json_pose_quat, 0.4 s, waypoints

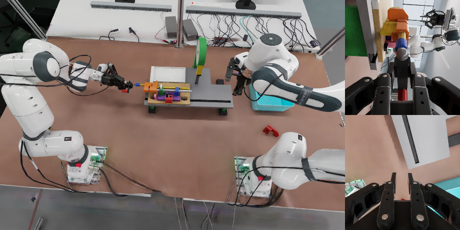R 343 -330 330, 1 0 -100, 96 -28 1, 22. L 431 285 194, -25 -97 1, 6 -1 100, 24. Camera -163 -22 1113, 41 2 -91, 7 -100 1
{"right": {"position": [0.343, -0.330, 0.330], "rotation": [0.001, 0.801, 0.599, 0.003], "gripper": 0.022}, "left": {"position": [0.431, 0.285, 0.194], "rotation": [0.702, 0.701, -0.066, -0.109], "gripper": 0.024}}

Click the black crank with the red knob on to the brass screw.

{"left": {"position": [0.439, 0.286, 0.193], "rotation": [0.708, 0.696, -0.075, -0.093], "gripper": 0.000}}
